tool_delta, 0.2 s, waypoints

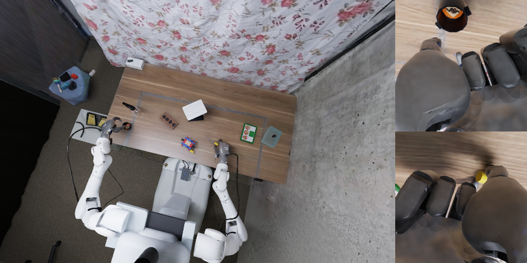R 150 1295 161, -25 92 30, -62 8 -78, 21, tips -26 -154 233, -23 -182 232, 0 -139 141, 17 -145 132, 34 -150 121. L -550 1191 298, 28 94 19, -64 3 77, 37, tips -43 146 235, -42 192 234, -8 139 139, 10 147 132, 30 150 125. Camera 1305, 0 98 20, 100 0 0

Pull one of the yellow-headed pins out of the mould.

R499499499499500500504 L499501499500500500502t501501500i501498500m500500500
